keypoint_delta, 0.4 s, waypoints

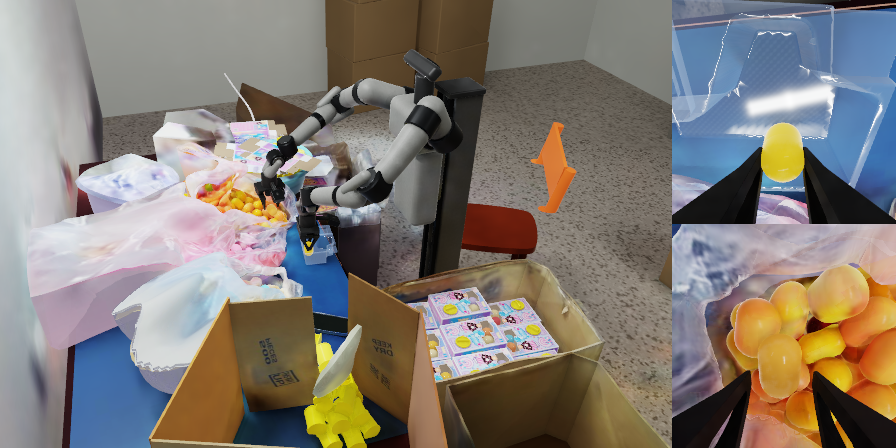R -241 1208 1888, -1 100 0, -91 -1 -41, 47. L -96 1245 1690, 0 100 -1, 22 -1 -98, 31. Camera 1296, 0 56 83, 100 0 0

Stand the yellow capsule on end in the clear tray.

R501511501505499500497499495 L500507501499500508502499497
